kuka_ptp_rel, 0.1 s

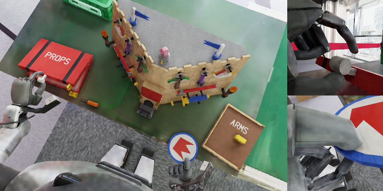R joints 34 -5 20 -106 -45 -36 15, 209 -213 3, 84 54 1, 1 -1 -100, 6, tips 97 107 119, 77 134 114, 44 105 59, 26 112 67, 5 111 69. L joints 25 24 5 -82 -51 44 -5, 294 462 106, 74 1 -67, -65 -21 -73, 37, tips 47 -97 137, 37 -164 131, 12 -108 69, -7 -113 76, -29 -111 74. Camera 183 -33 974, 22 9 -97, 36 -93 0

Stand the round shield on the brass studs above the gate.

R: PTP_REL {A1 0.11, A2 0.25, A3 -0.44, A4 0.00, A5 0.38, A6 0.34, A7 0.33}
R: GRIP(0.0)
L: PTP_REL {A1 -0.97, A2 -2.79, A3 1.92, A4 3.02, A5 0.05, A6 -0.03, A7 -3.16}
L: GRIP(35.5)
